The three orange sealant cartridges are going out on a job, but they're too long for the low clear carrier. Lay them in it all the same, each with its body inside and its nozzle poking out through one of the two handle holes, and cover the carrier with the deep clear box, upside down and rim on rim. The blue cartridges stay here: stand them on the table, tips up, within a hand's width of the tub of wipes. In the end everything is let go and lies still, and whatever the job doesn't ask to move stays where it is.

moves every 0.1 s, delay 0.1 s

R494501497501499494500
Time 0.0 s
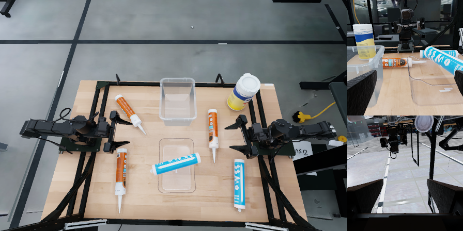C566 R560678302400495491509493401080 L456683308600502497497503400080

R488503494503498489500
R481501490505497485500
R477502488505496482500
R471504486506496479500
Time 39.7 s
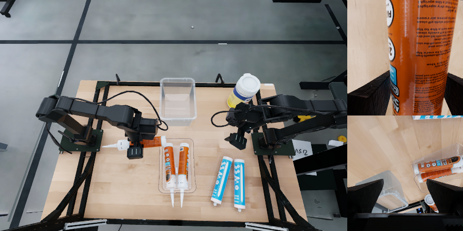C566 R560677308459591500464484408079 L467693295506599484494485401046

L531484468501537491490
L533486468501537491490
L535488468501537490490
L536490468501537490490
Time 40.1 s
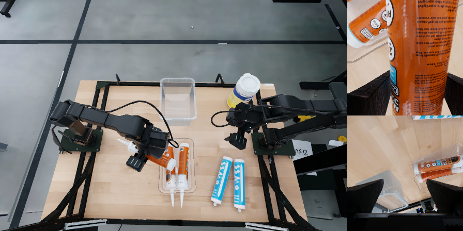C566 R560677308459591500464484408079 L480688282508598482444489418046

L538493469500537489490
L539495471500537488490
L539501473501537488490
L539505474501536487490
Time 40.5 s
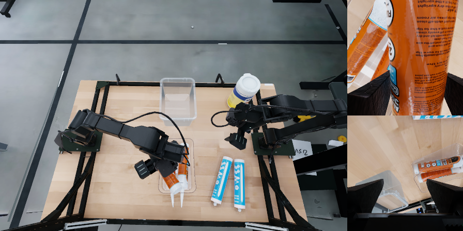C566 R560677308459591500464484408079 L495688270512596477410501456046

L535512479500531488490
L531518483500527489490
L520520490500517493490
L512520496500509496490
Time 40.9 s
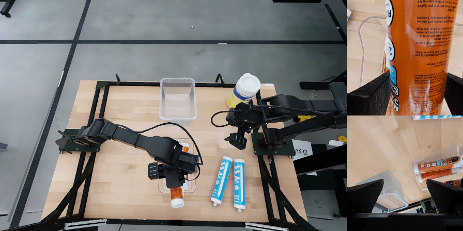C566 R560677308459591500464484408079 L507695263515595471401514493046

L504511499
L502503499
L501498499
L501497500
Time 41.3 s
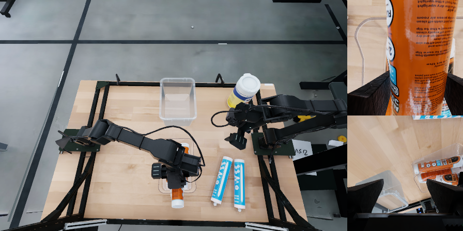C566 R560677308459591500464484408079 L508698263515594471401514494046

hold
L500498499
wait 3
L500502503503499500490
L500505506505499500490
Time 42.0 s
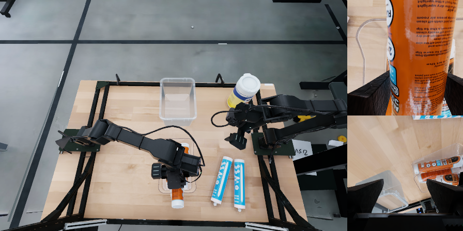C566 R560677308459591500464484408079 L508698263516595471401515494046

L500510515505499500490
L499512524503500501490
L500511527502500500490
L500510525503500500490
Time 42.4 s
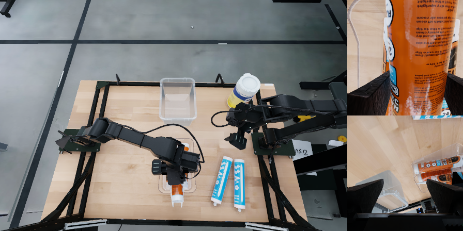C566 R560677308459591500464484408079 L507702271515596477401514494046

L500510522503500500490
L500511522503500500490
L500511516506500500490
L500511511508500500490
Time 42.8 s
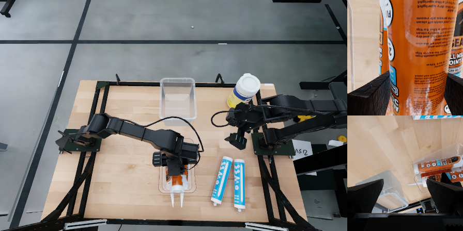C566 R560677308459591500464484408079 L508706279516597481401515494046

L500507504505500500514
L499503502502500500512
L500501501501500500510
hold
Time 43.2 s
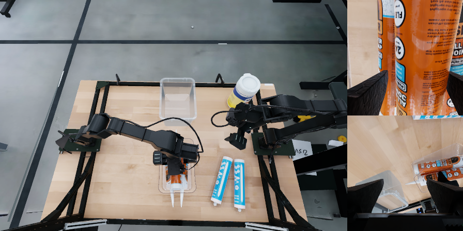C566 R560677308459591500464484408079 L508707280517598486401516496057

L499503501
L499502501
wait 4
L498487502
L496473504
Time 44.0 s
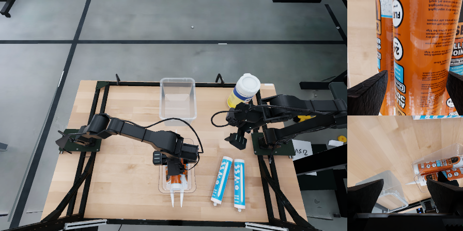C566 R560677308459591500464484408079 L508706280516598486401516496057

L494467509499498499500
L492469514499497499500
L488478530496490496500
L483486544494485494500
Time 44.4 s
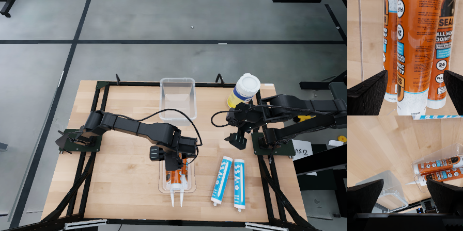C566 R560677308459591500464484408079 L504694286519597485402517490057

R496505509502499501500 L477491556492479490505
R492509518503497503500 L472491559491477487505
R484517535505494505500 L467493561489475483509
R478523546507491507500 L465495562488473481507
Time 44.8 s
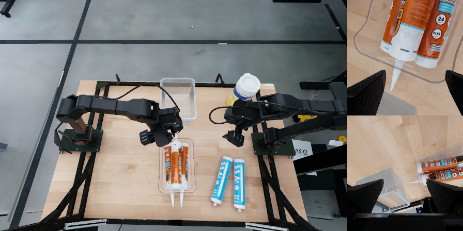C566 R557680315456590502468486406079 L493691310540590483415530458063

R477528555511489507500 L468499562487471479510
R478529558513487507500 L471501562487470478507
R477531560515487507500 L477505564485469478510
R475532559516487508500 L481507564483470478507
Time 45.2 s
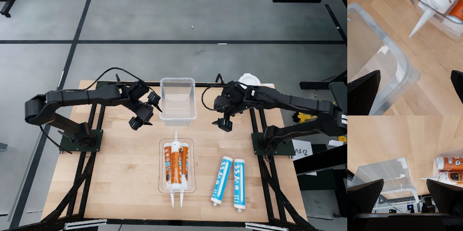C566 R548692338446584507486499401079 L481691335570571492451539422075

R473530557513489511500 L485515565481472481505
R472528556510490513500 L488521563480474484500
R476523549505492514500 L493527551481480489500
R481518541503493513500 L496528540483485492500
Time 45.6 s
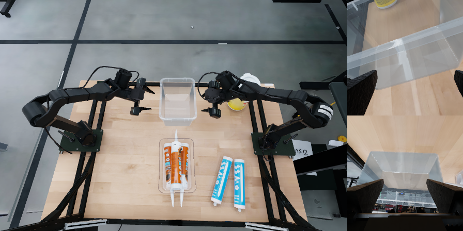C566 R538704360431572509498511401079 L476699360585552505492521403079

R487513527501496509500 L502524524489491495500
R489509517500497506500 L506519513493495498500
R493505507500499503500 L505510504497498499500
R497502502 L501503502
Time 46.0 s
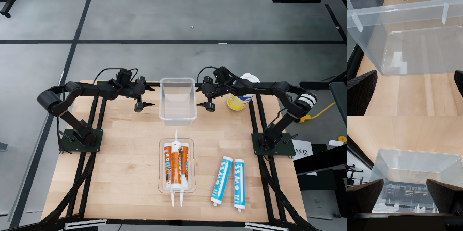C566 R533708368424565506501511401079 L477707367587549506501510401079

R500500500
hold
hold
hold
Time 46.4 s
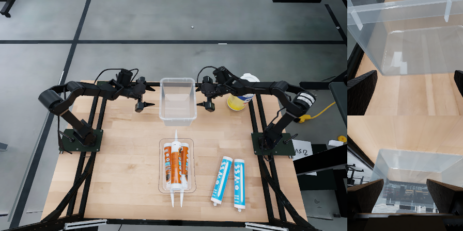C566 R533708367424565507501511401079 L477707367587549507502511401079

hold
R497499500 L511500500
R494498501 L521498501
R493498501 L523498500
R495501500 L519499500
R495501500 L513500500
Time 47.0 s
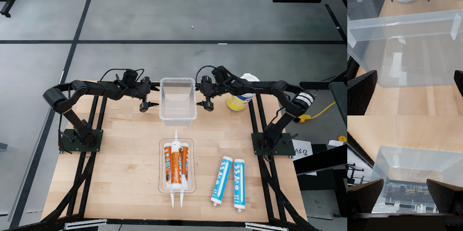C566 R531707368424565507501511401079 L485707367587549507502511401079

R494501500 L509499500
R494500500 L506499500
R495501500 L505499501
R497500500 L504499501
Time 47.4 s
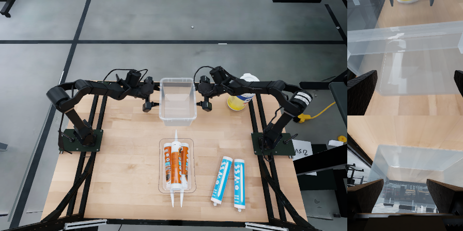C566 R529708368424565507500511401079 L487707367587550507502511401079

R496500500 L504498500
R497499499 L504498500
R497500499 L503498500
R497498500 L503498500
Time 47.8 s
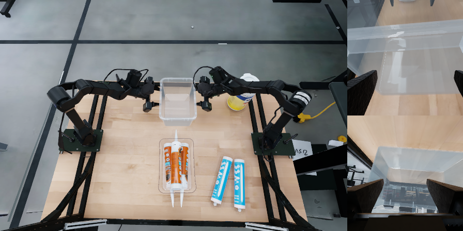C566 R530708368425566507500511401079 L487707367586550507502510401079

R497498499 L503499500
R497499499 L503498500
R497498499 L502498500
R497499499 L503498500
R497498499 L503497499
R497499499 L503497500
R497498499 L503498500
R497498499 L503498500
R497498499 L503497500
R497499499 L502498499
R497498500 L503497500
R495490498500499503500 L505489499
R492480497500498505500 L507480498
R493468494500498508500 L507467495
R494457491501498511500 L506457492501501497500
R494448484501498513500 L504449485501502494500
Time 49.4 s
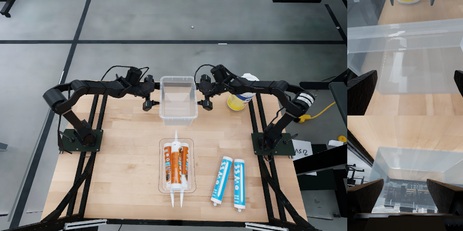C566 R530701367422562506499510400079 L487699366585552507503509400079

R494443480501497513500 L503445481501502492500
R495444475501497512500 L504445476501502489500
R495446473502497511500 L503447474502502488500
R495449471508497510500 L503450471508503488500
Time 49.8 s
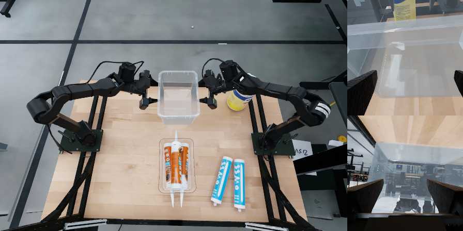C566 R529680359413549505500511401079 L487679357591541506503510401079

R495451470513498511500 L503451470513503488500
R495455467520497511500 L502455468520503488500
R495456465526496511500 L502457466526504489500
R495461467529495510500 L502463467529504490500
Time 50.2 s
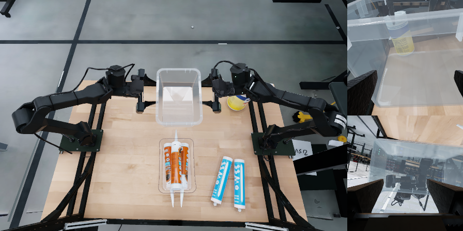C566 R529663347407535513500536407079 L487661345596524511502535406079

R494467467529495509500 L502468468529504492500
R495473468529494508500 L502474469529505493500
R495477468529494507500 L501479471529504495500
R496480468529493506500 L501483473530504496500
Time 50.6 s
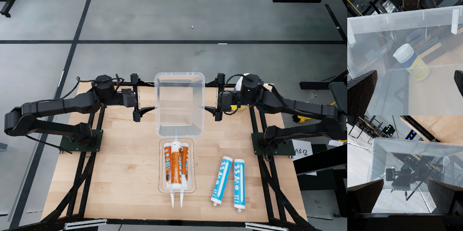C566 R528651335403518518500571429079 L487648332599508510502570428079

R496483468530492505500 L501486474530504497500
R496487470530491505500 L501488474529504497500
R497490472529492504500 L501490474529505497500
R498493474528492503500 L502493475529505498500
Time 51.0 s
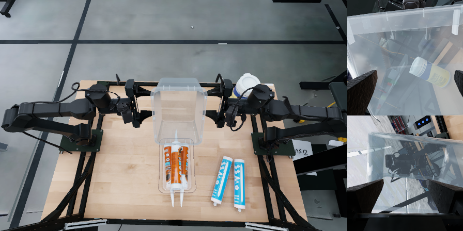C566 R528643322400503508500593464079 L487643321600500506502592461079

R498494474529491503500 L502493474529505498500
R498497475529491502500 L501496475529504500500
R498498474529490501500 L501497475529505500500
R498498475529491499500 L501498477529505500500
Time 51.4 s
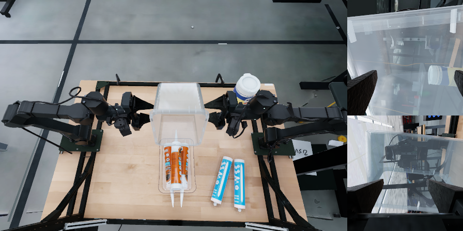C566 R528642312400498495498600503079 L487642311600498497502600501079

R498501476530491498500 L501501477529504501500
R498503476530492498500 L501501478530504501500
R499504477529492497500 L501504478530504502500
R499505477529493496500 L501504479529505502500
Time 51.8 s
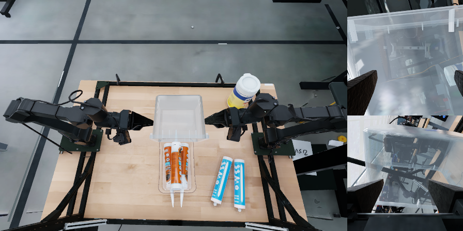C566 R528642302401505484498590543079 L487642301599502490502592540079

R498507478530494496500 L501506479529504503500
R498509478530494496500 L501507480530504504500
R498509480530495496500 L500507479531504504500
R498512481530496495500 L501510480530504505500
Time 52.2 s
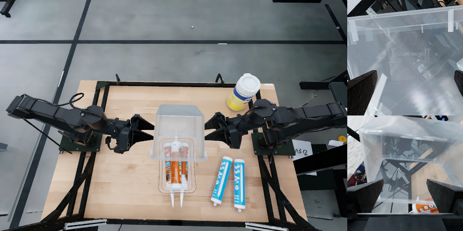C566 R528647293404519479497566575079 L486646293598512487502568573079

R498512481529497495500 L501511480529503506500
R498513482530498494500 L501513482530502507500
R498514482530498493500 L501514482530502507500
R497516482529499492500 L501517482529502508500
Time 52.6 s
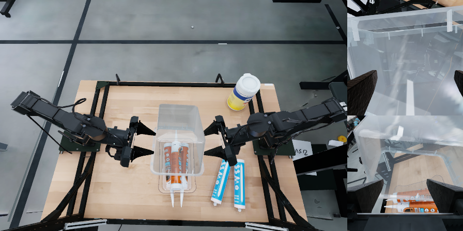C566 R528655286408537486497530595079 L486651286596525490501533595079

R497516482528499493500 L501519481529501509500
R497517481525500493500 L501519482525500510500
R497519481522500493500 L501520482521500510500
R497521479513500495500 L502523481513500510500
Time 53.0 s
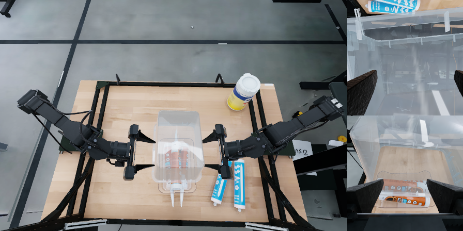C566 R528662279413549501497494600079 L486660278591542500501498600079

R496523479506500497500 L502524480507499509500
R496525481 L502524483502499506500
R496527485 L503525485500499504500
R497521491 L503521492
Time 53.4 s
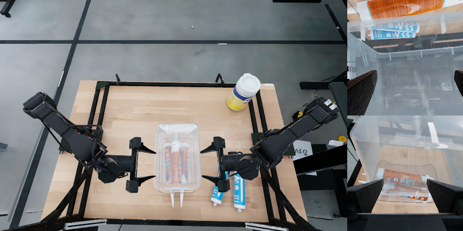C566 R528673272415552503496488599079 L486671270586551504501491600079

R497515495 L503515497
R497506499 L503506500
R497501499 L503500500
R497497500 L503497501
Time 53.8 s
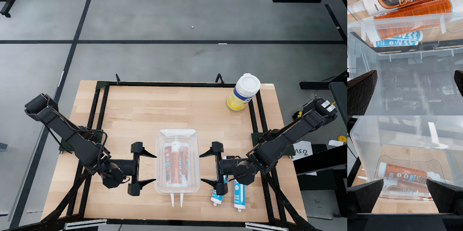C566 R528678271415552503496488599079 L486676269585552504501491600079

R497497500 L503496500
R497496500 L503496501
R497497501 L503497501
R497497500 L503497501
R497497500 L503497501
R498497499 L503496501
R497497500 L503496500
R497497500 L503496501
R497497500 L503497501
R497497500 L503496501
R497497500 L503496501
R498506499499500500500 L504506501
R499515498 L505516500499500498500
R499518498499501500500 L505518500
R498515498 L505514499
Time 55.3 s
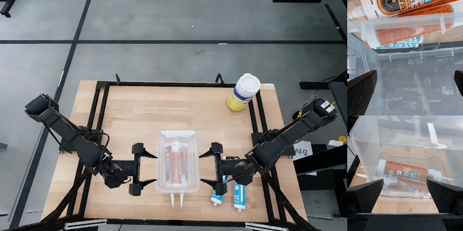C566 R529683270415553503496488599079 L486682269586551503501491600079

R497511499 L504509500
R497508500 L503508501
R497505499 L503504501
R497504500 L504504501
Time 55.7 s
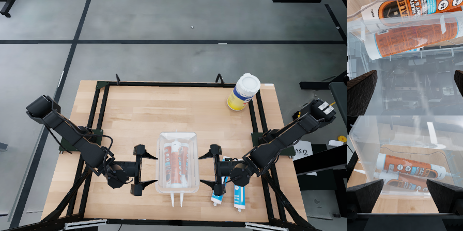C566 R529688270415553504497488599079 L486686269586551503501491600079

R497503500 L503503500
R498503499 L503503501
R499502500 L503499500
R500501500 L502498500
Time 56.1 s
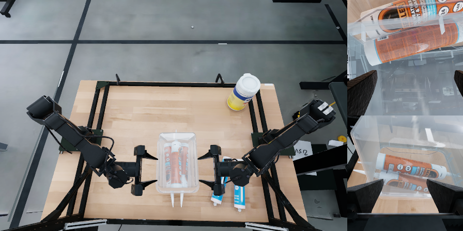C566 R529688270414551504498489599079 L486688269586551504501491600079

R504501500 L498498501
R507502500 L494498500
R505501499 L495499500
R502501500 L498500500
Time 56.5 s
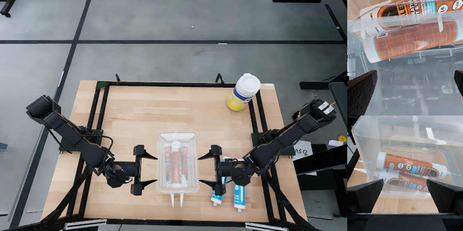C566 R530689270414551503497489599079 L485687269587550504501492600079

hold
hold
hold
hold
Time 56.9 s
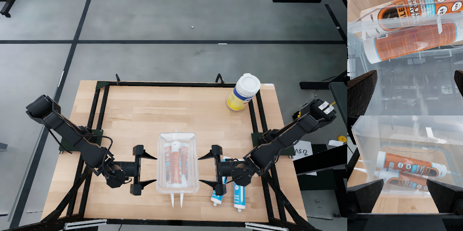C566 R530689270414551503497489599079 L485687269587550504500492600079

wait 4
R512499499499501499500
R524497499
R530504495491507494500 L489498500
R530511492483514490500 L478496500499500501500
R531516490478521486500 L475491506490498501500
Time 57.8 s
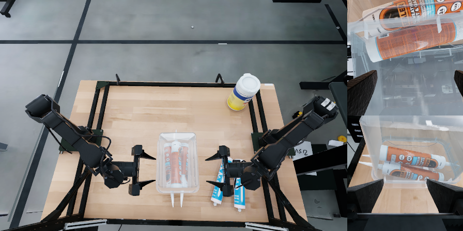C566 R541690268419558505507500600079 L481686269587550503501492600079

R531517489478525485500 L477488511482496501500
R531517488480528485500 L478483517473493501500
R532517488482530486500 L478480520467491502500
R534518488484533485500 L477479521464490503500
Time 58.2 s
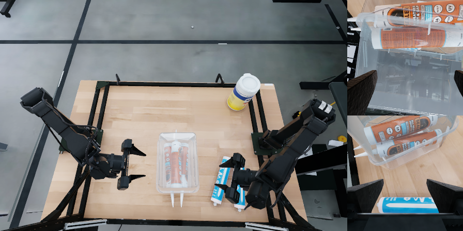C566 R554696264436575516546521586079 L472679275586551494491526596079

R535519487486535484500 L477479521464490503500
R536520487488537484500 L477479522465490503500
R536520487490537484500 L477478521464489504500
R535518486492538484500 L477478521465489504500
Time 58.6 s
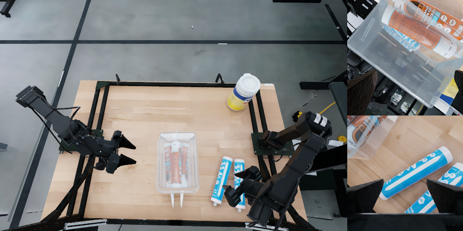C566 R568704258465589528586518548079 L463670284586549482476568570079

R534517486494539485500 L477478520465489504500
R531516488497537487500 L480482518470490503500
R528515489499533489500 L483484515473492503500
R519513493500523492500 L488488511481494502500
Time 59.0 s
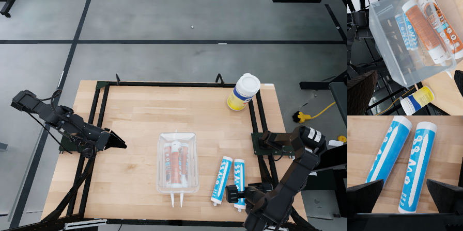C566 R580710253497594533600503499079 L455662291587543476465588531079

R512511497500515495500 L491491507487496501500
R505506500500506498500 L495496503494498501500
R502503500 L499499501
hold
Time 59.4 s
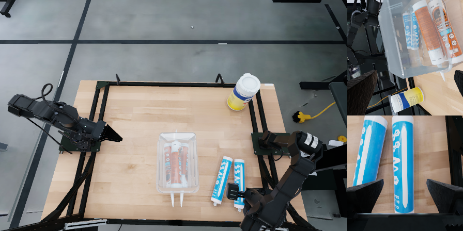C566 R583713253506594534599499486079 L453660293587541473463591519079

hold
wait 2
R500511504
R500522508
R501528510
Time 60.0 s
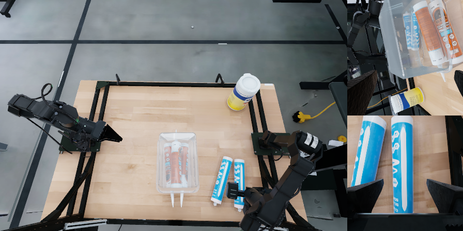C566 R583717255506594534599499486079 L453660293587541473463591519079

R501529510
R501524508
R500518505
R501509503500500500460
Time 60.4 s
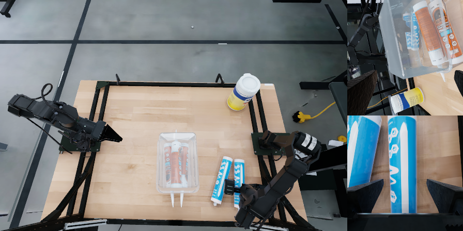C566 R583726258506594533599499486079 L453660293587541473463591519079

R501504502501500500460
R500501500501500500460
R499500499500500500477
R499500500500500500479
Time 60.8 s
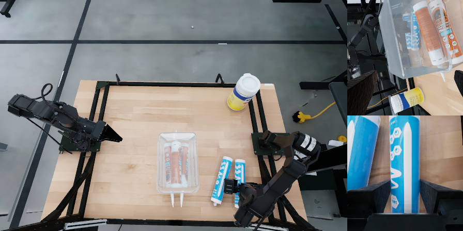C566 R583727258506594534599499486046 L453660293587541473463591519079

R500501500500500500479
R500501500500500500479
R500490502500502501490
R500479505500503502490
R497474518501511509490
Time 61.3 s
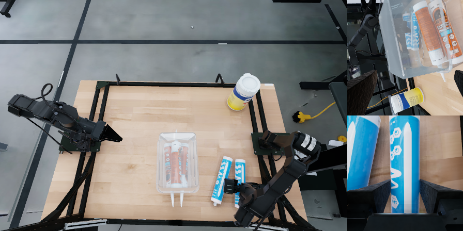C566 R584724259506594534599500484046 L453660293587541473463591519079

R494473531503519515490
R492477544504525521490
R491478551504527524490
R489482556504528525490
